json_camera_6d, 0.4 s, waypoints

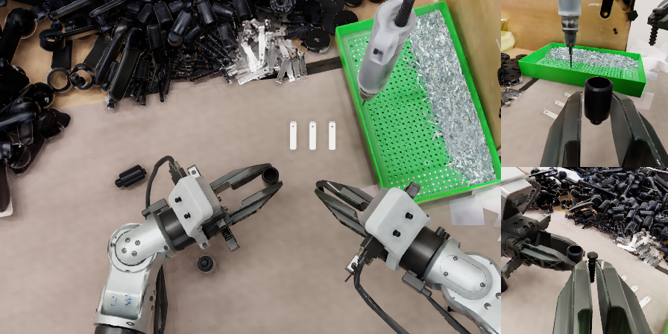R 82 26 730, -77 -51 38, 60 -79 15, 5. L 21 14 790, 88 -47 7, 47 84 -26, 19. Camera 852, -6 -22 -97
{"right": {"position": [0.082, 0.026, 0.730], "rotation": [-0.227, -0.343, -0.911, 0.595, -0.790, 0.149], "gripper": 0.005}, "left": {"position": [0.021, 0.014, 0.790], "rotation": [-0.064, -0.262, -0.963, 0.473, 0.842, -0.261], "gripper": 0.019}}

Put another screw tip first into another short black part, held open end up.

{"right": {"position": [0.046, 0.014, 0.735], "rotation": [-0.146, -0.293, -0.945, 0.589, -0.793, 0.154], "gripper": 0.000}, "left": {"position": [0.021, 0.014, 0.789], "rotation": [-0.064, -0.260, -0.963, 0.473, 0.842, -0.259], "gripper": 0.000}}
